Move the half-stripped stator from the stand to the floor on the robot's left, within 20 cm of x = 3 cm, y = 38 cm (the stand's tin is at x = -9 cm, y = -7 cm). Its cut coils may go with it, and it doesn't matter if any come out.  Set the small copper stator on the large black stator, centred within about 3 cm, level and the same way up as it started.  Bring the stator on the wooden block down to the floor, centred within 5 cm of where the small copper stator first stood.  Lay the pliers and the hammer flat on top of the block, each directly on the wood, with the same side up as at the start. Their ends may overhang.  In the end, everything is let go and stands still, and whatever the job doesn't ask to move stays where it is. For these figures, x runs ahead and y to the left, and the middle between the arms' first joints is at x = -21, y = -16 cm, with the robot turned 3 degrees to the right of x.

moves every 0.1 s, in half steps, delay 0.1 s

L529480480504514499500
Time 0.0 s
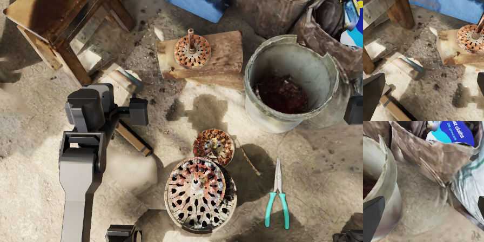C572 R602673312504566575600499495086 L447670319503563578600502495086

L597434423511546494500
L657388340520584489500
L662374272525604488500
L615398257525600488500
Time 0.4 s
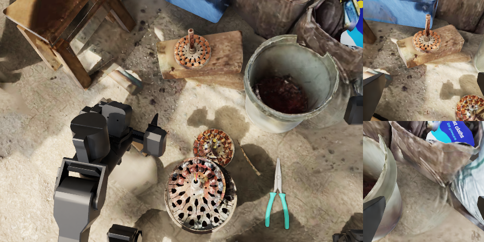C572 R603673312505566575600499495086 L473651292544552573586499449086

L558438322518568490500
L519476421507530496500
L503494482
L499504503
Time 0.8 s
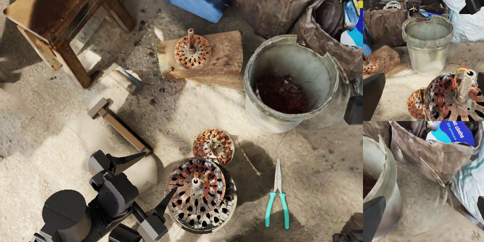C572 R603673312505566575600499495086 L479642268567543561567502426086

L500502500
hold
hold
L514506491494510508500
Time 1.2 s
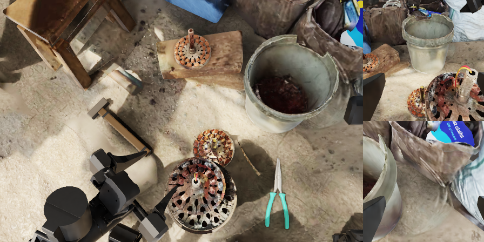C572 R603673312505566575600499495086 L479643268567543561567501426086

L548524472483538524500
L570538450475560540500
L558534452479554534500
L526516475490526516500
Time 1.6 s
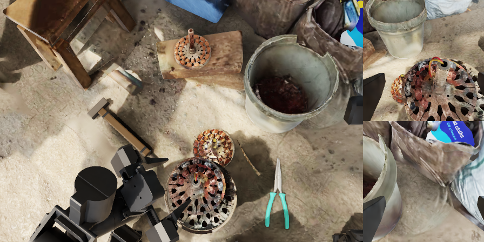C572 R603673312505566575600499495086 L491649262569565531539501408086

L506506498497504505500
hold
hold
hold
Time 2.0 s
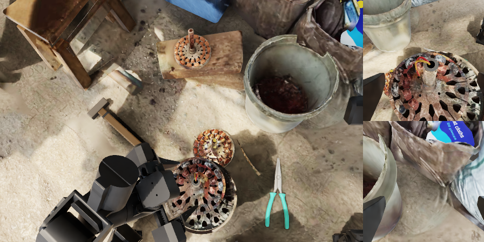C572 R603673312505566575600499495086 L492650261569567529538501407086

hold
L507508502500500500491
L511518503500500500491
L512522505500500500489
L513520506500500500494
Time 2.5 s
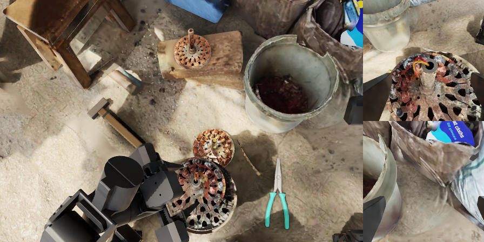C572 R603673312505566575600499495086 L493653262569567529538501407072

L513522506500500500486
L514522504
L512522505500500500485
L514520504
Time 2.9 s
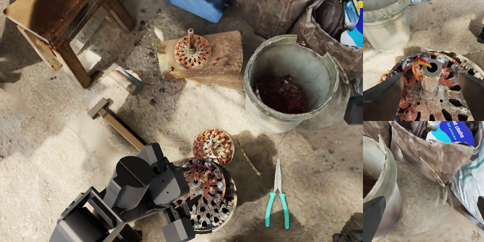C572 R603673312505566575600499495086 L496657263569567528537501407055

L514520506500500500485
L514522506
L508512504500500500460
L503504501500500500467
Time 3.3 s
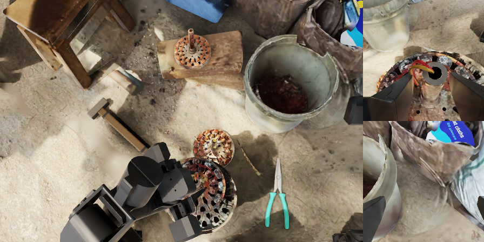C572 R603673312505566575600499495086 L499661264569567528537501407026

L500500500500500500474
L499500498500500500488
L500500500500500500488
L502500499500500500488
L496478508500496500490
L492458520500492500490
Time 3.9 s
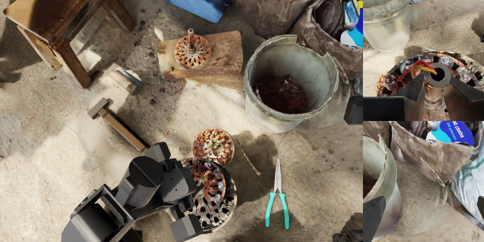C572 R603673312505566575600499495086 L498660264568568529538500408012

L480440542502484499490
L472426557505476496490
L473436555503478497490
L479452545503482497490
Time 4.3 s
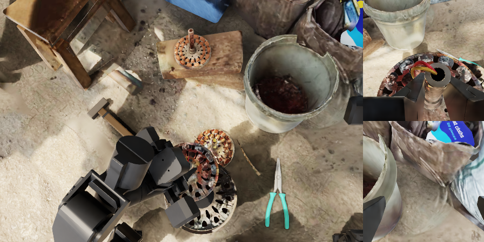C572 R603673312505566575600499495086 L493650274562569537551500414012

L489472525503490497490
L496484508
L502490499
L502490499
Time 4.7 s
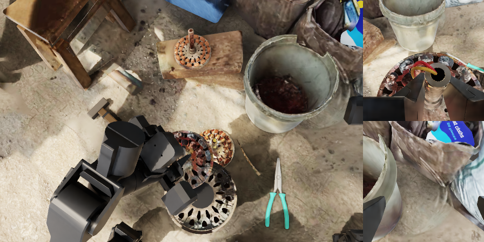C572 R603673312505566575600499495086 L492648277560569539555500416012

L500490500
L500492500
L500492500
L499494498
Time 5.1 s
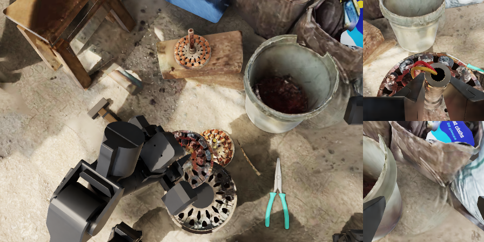C572 R603673312505566575600499495086 L492647277561568540555500416012

hold
hold
hold
L499504504500498500490
L495512525498490501490
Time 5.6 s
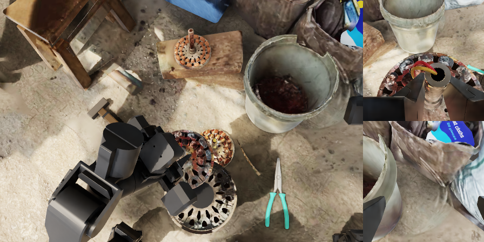C572 R603673312505566575600499495086 L492646277561568541555500416012

L485526551498478501490
L473540578499468503490
L458554598497458503490
L439566610497450503490
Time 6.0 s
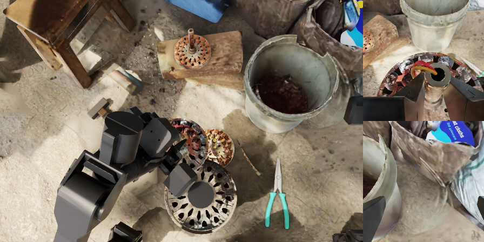C572 R603673312505566575600499495086 L488652288553569549568500426012

L418580617497442503490
L394590614499436503490
L372600604499432503490
L352608588498430501490
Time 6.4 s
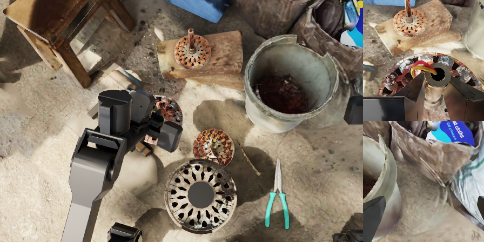C572 R603673312505566575600499495086 L466672313524571566594501465012

L335614563498426501490
L325616537501424502490
L324616508501426502490
L328612480503428501490
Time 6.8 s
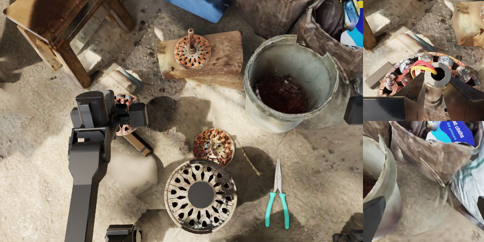C572 R603673312505566575600499495086 L432696321488572569599502515012

L337606456503430501490
L353598436503432503490
L375586425503438503490
L396576418503446503490
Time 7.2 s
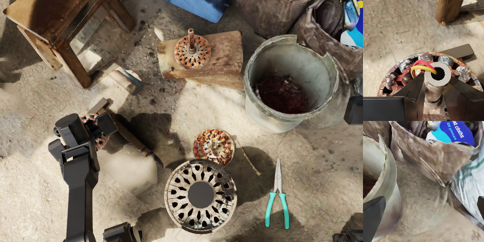C572 R603673312505566575600499495086 L403716308457570557581502558012

L417562419503454501490
L439548429503462501490
L459534446501472504490
L477518467501484504490
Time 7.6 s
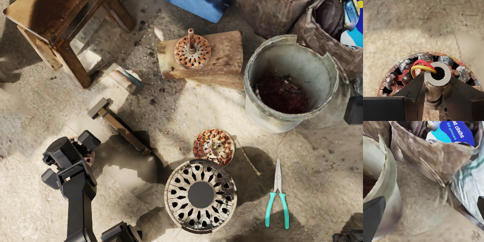C572 R603673312505566575600499495086 L391727294442569545563502578012

L489506487501492502490
L497500497
hold
L497498499
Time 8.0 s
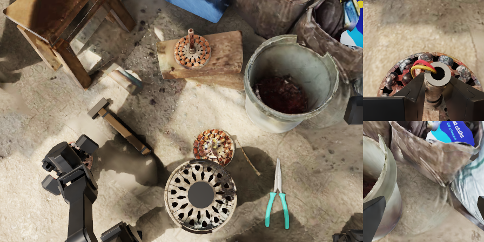C572 R603673312505566575600499495086 L390728292441568543561502579012

L497498499
L497498499
L497498499
L498498501
hold
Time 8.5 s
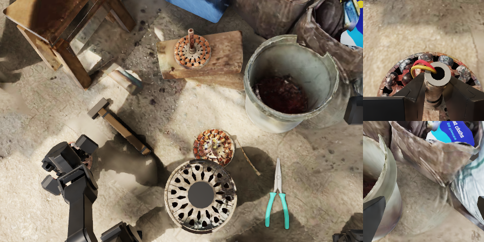C572 R603673312505566575600499495086 L390727292441568543560502580012

L500508500
L498514501
L499516498
L499512498
L499508498499500498540
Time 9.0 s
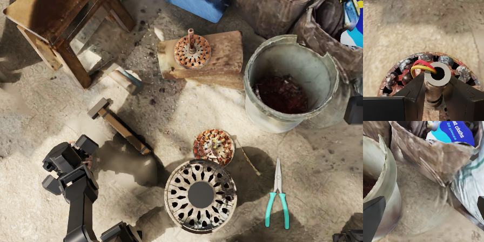C572 R603673312505566575600499495086 L389729293440567544560502580012

L502506499497500499540
L501504497497500499539
L504514494495502497518
L504514494
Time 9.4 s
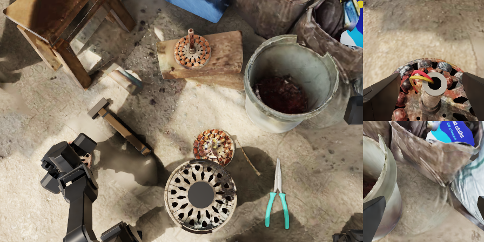C572 R603673312505566575600499495086 L388727294439565545560501580057

L506514494
L504510494
L505482496
L507458496
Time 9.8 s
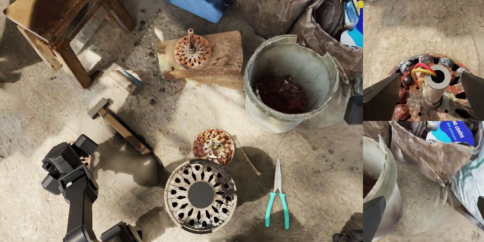C572 R603673312505566575600499495086 L389728293440567544560502580056

L511432496499500498500
L515416495496500495500
L519406500493500492500
L523406505492500488500
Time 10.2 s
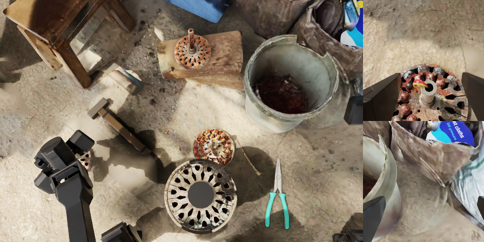C572 R603673312505566575600499495086 L392711293442569542561502580056

L523412514488500483500
L527420519485500480500
L527436525482502476500
L526448527479502475500
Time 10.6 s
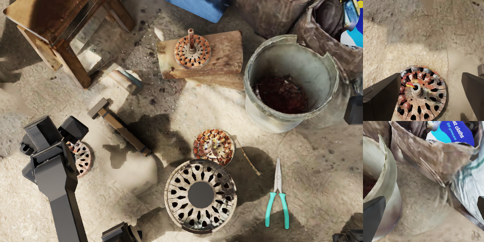C572 R603673312505566575600499495086 L396695297451580535561502579056

L518466524483500478500
L515480520486500483500
L507492510493500492500
L503498503
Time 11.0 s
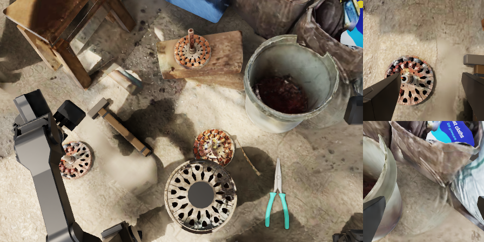C572 R603673312505566575600499495086 L399690301461588527562502579056

hold
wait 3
R489502497500496500500
R460508486502488499500
R423516468506476500500
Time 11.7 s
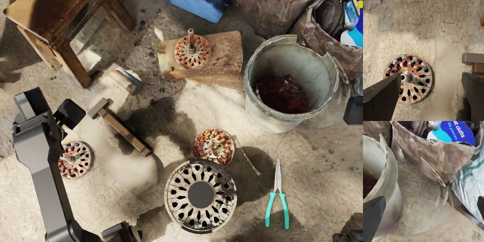C572 R600674311502566575600499498086 L399690301462588527561502579056

R393526448509464501500
R375536431509456501500
R369544414509450501500
R376552401509448503500
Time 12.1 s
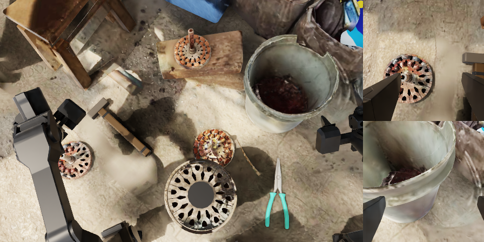C572 R576681298479561577596498527086 L399690301462588527561502579056

R388558393510446505500
R404560392511448507500
R421560399508452506500
R441552414506460504500
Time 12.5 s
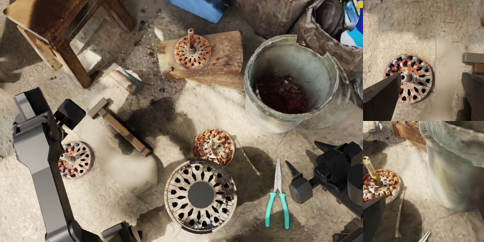C572 R557693277450554568580499560086 L399690301462588527561502579056

R460540433506470504500
R479524461503482503500
R491510484501492502500
hold
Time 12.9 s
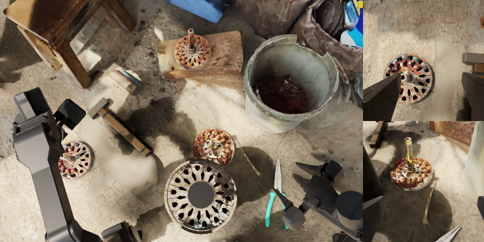C572 R552698268441552561571499570086 L399690301462588527561502579056

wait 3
R496498501
R482498510501496502500
R464494520503492503500
R447494530501488504500
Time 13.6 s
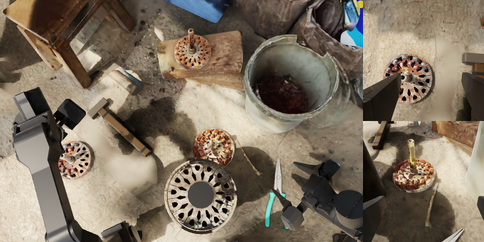C572 R548698270438550560569500572086 L399690301462588527561502579056

R434498536501486504500
R426502543504484507500
R420510547504482507500
R419518549504480507500
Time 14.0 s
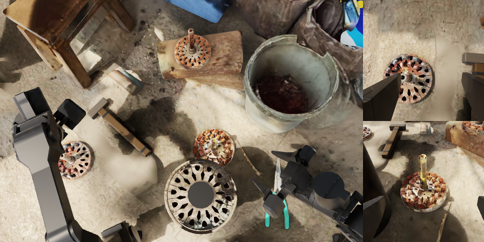C572 R534699278430547553561501579086 L399690301462588527561502579056

R421524548504480507500
R429534546506480506500
R438536541506482506500
R448538534504484507500
